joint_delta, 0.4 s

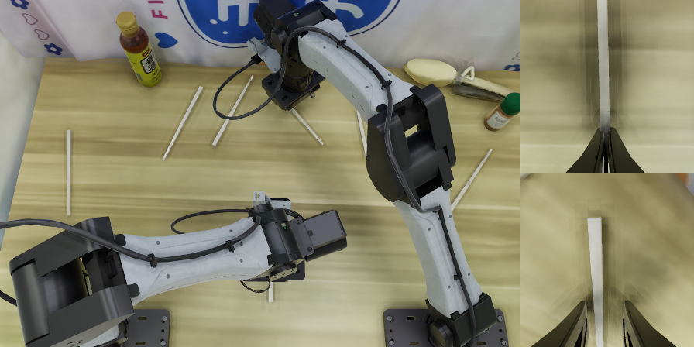R joints 30 142 125 -70 0 -8, 424 -31 17, 4 2 -100, 61 -79 0, 28. L joints -70 98 58 -49 -3 -70, 109 10 25, 6 0 -100, 0 -100 0, 5. Camera -17 27 854, 33 0 -94, 0 -100 0

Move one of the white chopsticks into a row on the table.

R501514499500488500472 L494524500516499494513
